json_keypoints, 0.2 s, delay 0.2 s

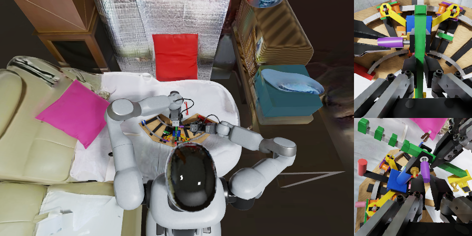R 482 -17 214, 30 84 -46, 87 -5 48, 13. L 510 30 211, -1 -3 -100, 6 100 -3, 13. Camera -80 34 1396, 47 -1 -88, -2 -100 -1
{"right": {"points": [445.8, -117.5, 269.3, 468.0, -16.3, 206.6, 496.4, -18.0, 222.4]}, "left": {"points": [510.6, 34.2, 330.8, 510.9, 46.5, 210.3, 508.9, 13.6, 211.4]}}

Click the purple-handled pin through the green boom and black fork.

{"right": {"points": [444.0, -119.8, 271.4, 471.7, -18.8, 212.0, 489.2, -19.8, 221.7]}, "left": {"points": [509.9, 32.2, 330.8, 509.3, 37.2, 210.5, 508.0, 17.2, 211.3]}}
